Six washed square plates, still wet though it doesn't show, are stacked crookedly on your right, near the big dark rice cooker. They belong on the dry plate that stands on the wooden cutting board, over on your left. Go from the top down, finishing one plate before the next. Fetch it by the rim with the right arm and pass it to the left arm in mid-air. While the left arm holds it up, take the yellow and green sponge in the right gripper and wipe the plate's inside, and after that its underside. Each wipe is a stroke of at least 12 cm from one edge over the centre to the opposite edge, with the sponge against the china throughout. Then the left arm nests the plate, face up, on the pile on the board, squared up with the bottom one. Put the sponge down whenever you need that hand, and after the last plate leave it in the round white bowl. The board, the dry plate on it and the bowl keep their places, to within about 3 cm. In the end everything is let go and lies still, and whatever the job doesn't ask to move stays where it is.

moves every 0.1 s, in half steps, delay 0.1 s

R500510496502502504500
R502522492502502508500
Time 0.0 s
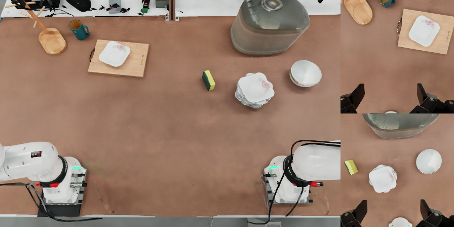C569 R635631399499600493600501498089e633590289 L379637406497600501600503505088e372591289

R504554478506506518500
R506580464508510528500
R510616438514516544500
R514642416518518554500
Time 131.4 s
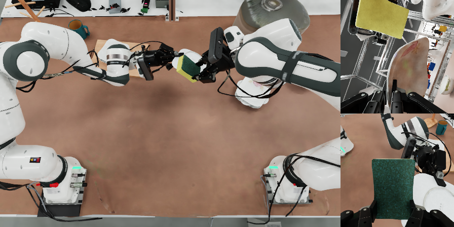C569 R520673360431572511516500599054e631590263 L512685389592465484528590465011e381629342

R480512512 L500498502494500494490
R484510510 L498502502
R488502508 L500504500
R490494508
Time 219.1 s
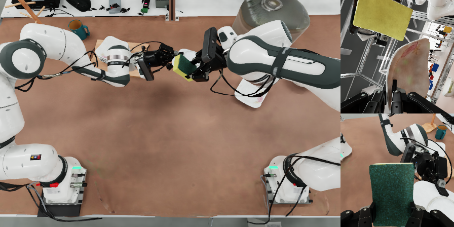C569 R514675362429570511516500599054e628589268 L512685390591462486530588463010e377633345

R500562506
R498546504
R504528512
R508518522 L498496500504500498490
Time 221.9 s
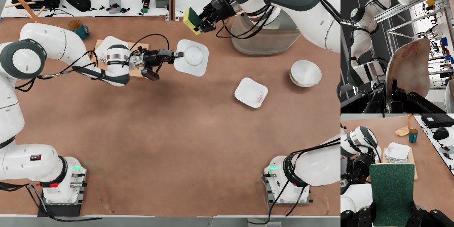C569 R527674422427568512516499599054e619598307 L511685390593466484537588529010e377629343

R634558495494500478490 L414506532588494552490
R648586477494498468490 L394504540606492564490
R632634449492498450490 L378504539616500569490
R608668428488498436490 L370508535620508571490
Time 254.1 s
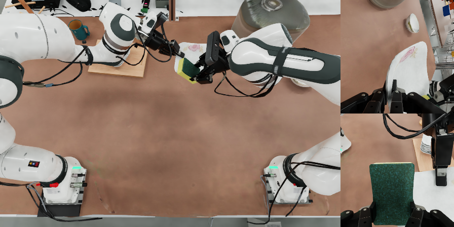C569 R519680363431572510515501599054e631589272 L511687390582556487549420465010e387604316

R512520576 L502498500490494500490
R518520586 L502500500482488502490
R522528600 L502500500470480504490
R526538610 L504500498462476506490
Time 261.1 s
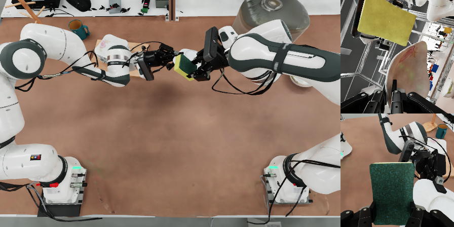C569 R516677364429570510515501599054e630589271 L512685390591462485530588462010e377633345

R502532512 L500500498504498500490
R506524520 L500498498506498500490
R518518540 L500496498512496498490
R528514560 L500498498516494498490
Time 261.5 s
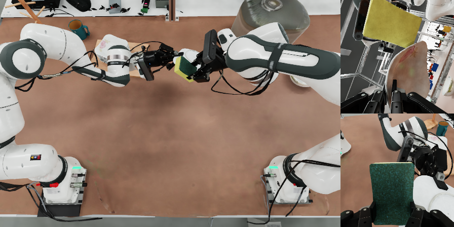C569 R516680365430570510515501599054e628589274 L512685390592463485531589466010e377633345

R534512576 L500498496520492496490
R534514582 L500498496524490496490
R530520590 L500498496522492496490
R528526596 L502498496518494496490
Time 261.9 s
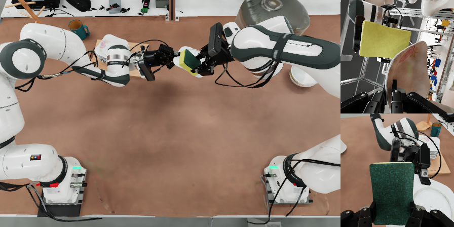C569 R521679373429569512516500599054e628589276 L512685390592463486533591476010e377633345

R522532600 L500498496516494496490
R518536604500498494490 L500498498514494496490
R516536606500496492490 L498498498512494496490
R516536608500496492490 L498498498512496498490
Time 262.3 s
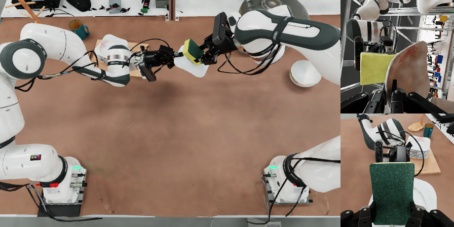C569 R525680388428568512517500598054e624590284 L512685390592463485535593486010e377632345

R514528608500496492490 L498498498516494496490
R514520606500496492490 L498498498522492496490
R506518600500496492490 L498498498528488494490
R498518594500496492490 L498498498534486494490
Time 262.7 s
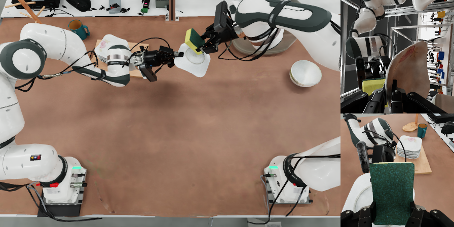C569 R527680403427568512517500599054e621593294 L512685390592463485537593498010e377632345

R492526588500498490490 L498498500532486492490
R488532584498498490490 L498498500530488494490
R490526580498498490490 L498498500526490494490
R492518578496500490490 L498496498522492494490
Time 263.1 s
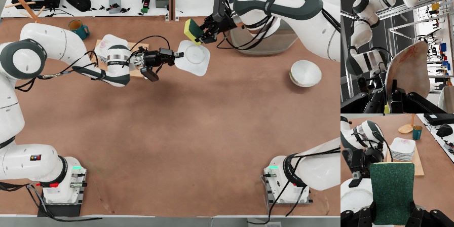C569 R526680414427567512516499599054e618596302 L512685390592464485538591516010e377632344

R500500568496500490490 L498496500514494494490
R508486558496500490490 L496496500508496496490
R522492540496502490490 L488496504512498502490
R534504524496502490490 L480498506518498506490
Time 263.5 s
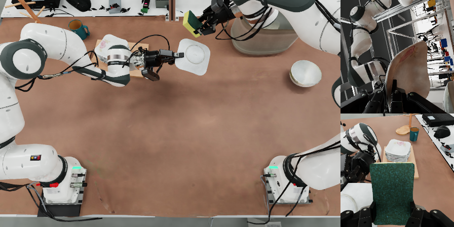C569 R525676422427567512515499599054e616598307 L512685390592464485539589523010e377631344

R572518514494502490490 L458500514540496520490
R604526508494502488490 L440502522560494532490
R652532501496500484490 L414504532586494548490
R686536491496500480490 L392504538604494560490
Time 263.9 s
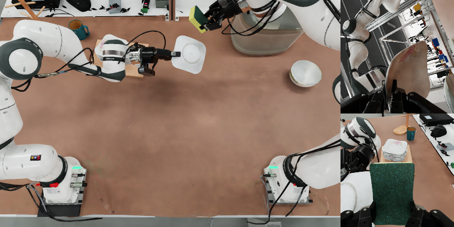C569 R536676426428568512516500599054e619598308 L506687393596481479527584548010e377624339

R710546469496500474490 L376504539614500564490
R718552451494500468490 L368506535618508567490
R716558437494498462490 L366512531618522565490
R712562431492498460490 L370520533616532565490
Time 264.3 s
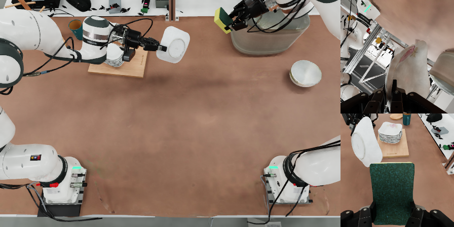C569 R564680427434575511517500599054e625596305 L490687400595523478508551586010e376610327

R710564431492498460490 L366528539616538557490
R710566433492498460490 L364534547616540547490
R712566435492498460490 L346544555620538537490
R712566437492498460490 L334550557620534531490
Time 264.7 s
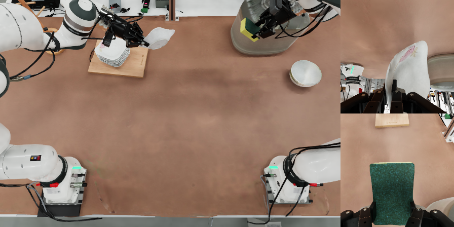C569 R600689420451587509517500599054e631593300 L467689410577563492521485597010e376600313

R646548449494498470490 L370542533584524520490
R646546451494498470490 L358544533582516524490
R594532458496498478490 L400530522556510516490
R624538457494498472490 L392530532564506516490
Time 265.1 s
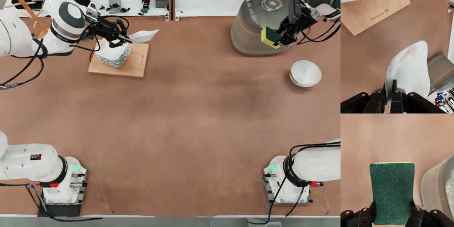C569 R623695415461592507517500599054e634593298 L447695418569571516537447576010e374596305

R592530462496498478490 L410524524552504512490
R630538457496498472490 L376538539558494522490
R662546453494496468490 L352546549560484528490
R632538461496498472490 L376540535546484524490
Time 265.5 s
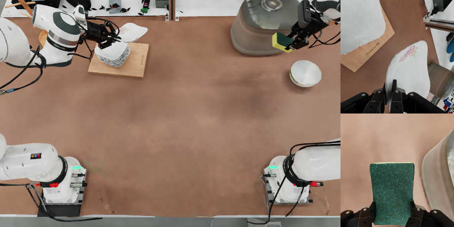C569 R640699412471596504517501599054e636593298 L430699426560569540544430556010e374595302

R648544461496498470490 L384558529530476520490
R666550463496498466490 L392572532522468516490
R684564463494498462490 L412586532514468510490
R694574463494498462490 L438604528506474506490
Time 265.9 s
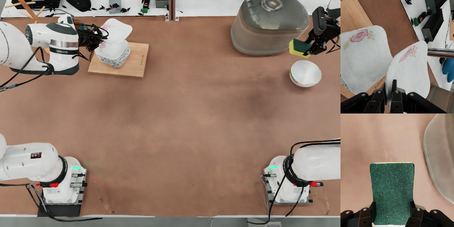C569 R664703406483598503517500598054e639593299 L412707429545567559545426549010e373596304

R668590469494496466490 L468592526500484500490
R638602477494496470490 L484574528498490498490
R588608486494496476490 L494550526498494498490
R552606492494494482490 L498530522498494498490
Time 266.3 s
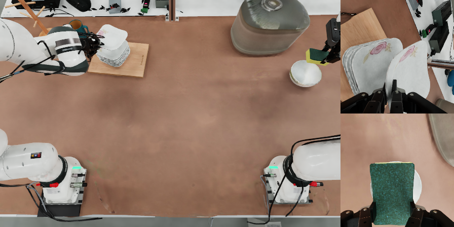C569 R686715402494600502519499598054e641595304 L408717430542567561544426551010e372598310

R528586496494494486490 L502518518498494496490
R516564496496494488490 L502514514498494496490
R510538498498496492490 L502514512498494496490
R506520498500496492490 L502516510498494496490
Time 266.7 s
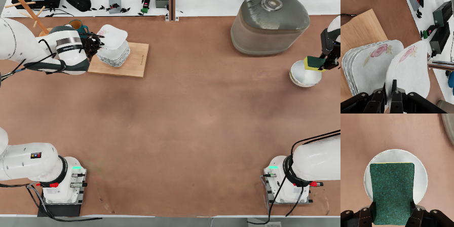C569 R688725402497600499518501598054e642598310 L408717431541567562543426551010e372599312

R504510500500496494490 L502516508
R504508500500496494490 L502514508
R504510498500496494490 L500508506
R504510498500496494490 L500504504
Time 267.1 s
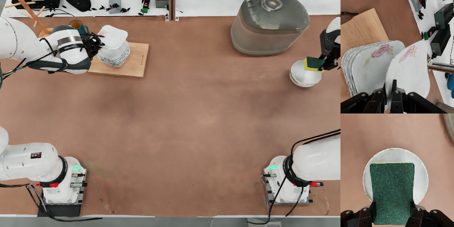C569 R689725402497600500518501598054e642598311 L408719432541567562541426553010e371600314

R504510498500496494490
R502510496500496494490 L500496498
R502506496 L500496496
R500504498 L500496496
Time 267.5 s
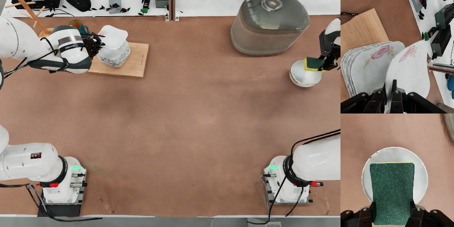C569 R689727402499600500516500599054e642598311 L408720433541567562541426553010e371601315

L500496496
L498496496
L498496496
L498496496
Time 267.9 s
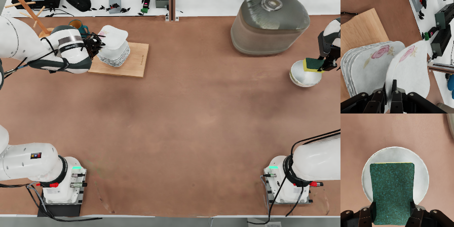C569 R689727402500600500515500599054e641598311 L408720433541567562541426553010e371601315

L500496496
L500496496
L500496496
L500502496
L500510496
L500526494500504500490
L502544492
L504552494
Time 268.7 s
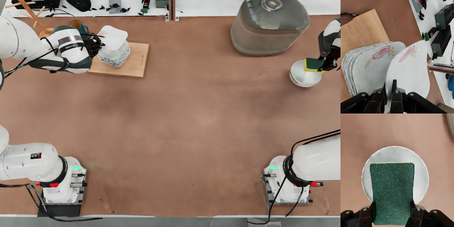C569 R689727402500600500516500599054e641598311 L407721432540567562542426552010e371601315

L506558496498506498490
L508550502498506498490
L506540504
L506528508
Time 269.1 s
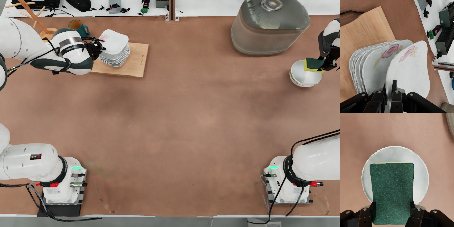C569 R689727402500600500516500599054e641598311 L407727430541568561544427552010e371602317

L508518510
L510510514500500496514
L512506516500500496508
R500510500 L506504510500500496508
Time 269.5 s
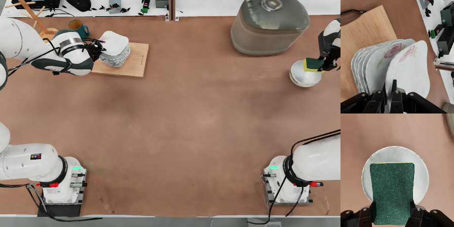C569 R689727402500600500516500599054e641598311 L407727430541568561544427552014e371603318

R500520500 L500502502
R500550500 L490498490
R500580500 L482490480
R498600500 L470480466
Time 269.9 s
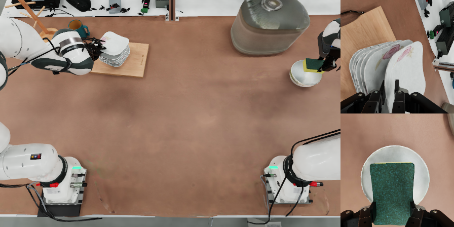C569 R690730401501600500516500599054e641600313 L407726431541568561544427552018e371602317

R494608502 L462470452
R490596506 L460450446498502494500
R492580506502500508490 L462434442498504494500
R494554506502500508490 L470420446498504496500
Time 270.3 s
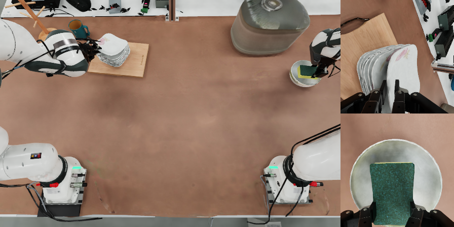C569 R690743401504600498516501599054e641603319 L402722428540567562543426552018e371599311

R496534508504500508490 L478412450498506496500
R496518512504500508519 L490426456496506498500
R494510512506498510519 L496446460496504498500
R494508512506498510519 L498478466494504498500
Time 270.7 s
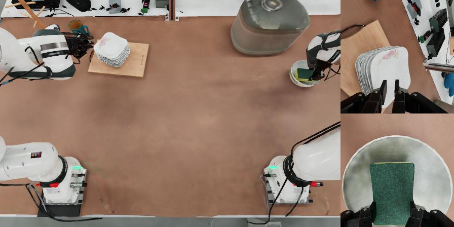C569 R690748400504600498517502599059e642606323 L398706424541565564542425550018e372593298

R494508512504498510513 L502502472492504498500
R494500510504498508500 L502516478492506498500
R492490512504498508500 L502520484492506498500
R494464510504500508500 L502520486492506498500
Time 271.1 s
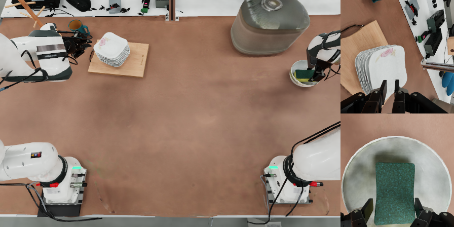C569 R690747401503600498516501599072e642605322 L398704422541565564542424550018e373592294

R494440508504500508500 L500518488492504498500
R492396504502500508500 L500516490494504500500
R492360498500500508500 L500510494
R494338492 L502506498
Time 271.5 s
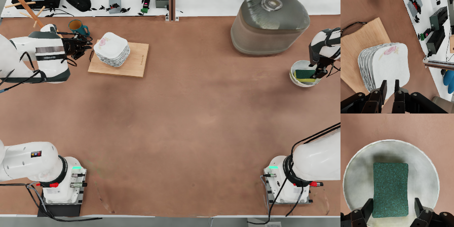C569 R689739403501600500516500599072e642603318 L397706420542567561542426552018e373592294

R496330486
R496364484
R494400484
R496446486
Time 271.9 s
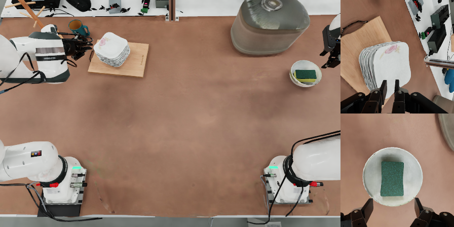C569 R689716403499600501516499599072e642597307 L398706420543567561543426552018e373592294

R498478488
R500494490
R500498490
R500498490
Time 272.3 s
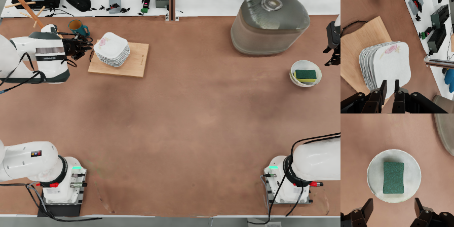C569 R689714402499600501516499599072e642595305 L398706420543567561543426552018e373592294

R500496494
R500496496
R500494500
R500494500
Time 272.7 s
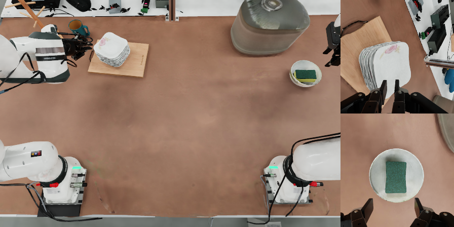C569 R689714402500600499516501599072e641595305 L398706420543567561543426552018e373592294

R500496500
hold
hold
hold
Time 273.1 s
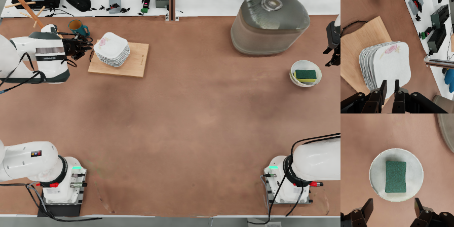C569 R689714402500600499516501599072e641595305 L398706420543567561543426552018e373592294

hold
hold
hold
hold
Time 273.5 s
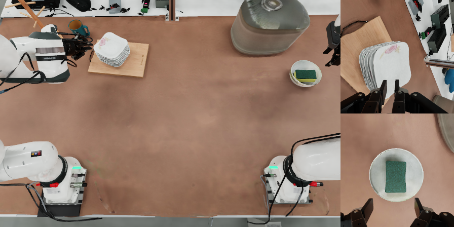C569 R689714402500600499516501599072e641595305 L398706420543567561543426552018e373592294

hold
hold
hold
hold
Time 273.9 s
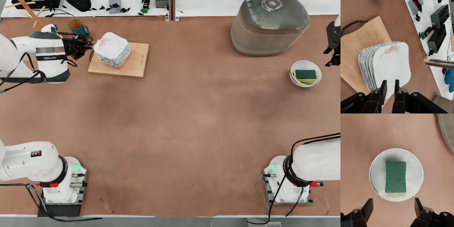C569 R689714402500600499516501599072e641595304 L398706421543567561543426552018e372592294

hold
hold
hold
hold
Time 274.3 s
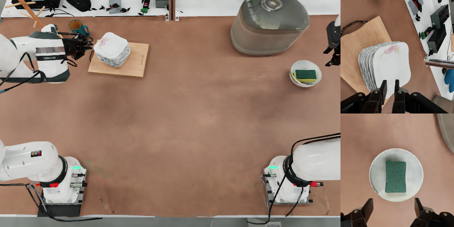C569 R689713402500600499516501599072e641595304 L398706421543567561543426552018e372592294

done
